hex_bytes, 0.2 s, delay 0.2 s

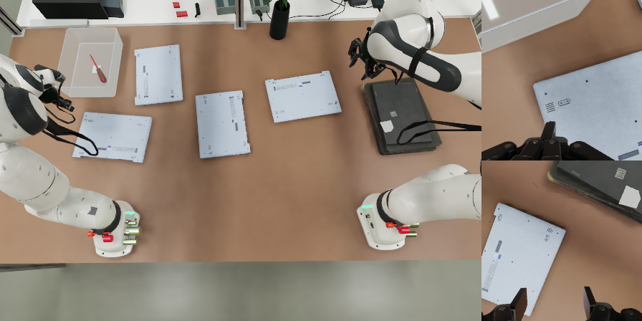R 408 880 616, 0 100 0, 54 0 -84, 62. L -735 1088 585, 15 99 2, 93 -13 -36, 1. Camera 1221, -1 95 31, 100 1 0

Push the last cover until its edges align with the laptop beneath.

8008008008008008004D083178191279980A709FF5
